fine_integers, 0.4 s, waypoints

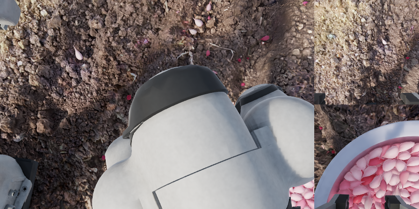R 175 -524 236, 0 0 -100, -60 -80 0, 39. L 326 205 419, -2 0 -100, -1 -100 0, 78. Camera -9 -225 1161, 26 3 -96, 13 -99 0
17527,-52383,23593,29764,-10009,32,3883,32598,20470,41904,31368,-145,-278,7800

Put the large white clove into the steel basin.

31041,-54290,20756,31195,-3763,29,3861,32599,20470,41904,31368,-145,-278,7800
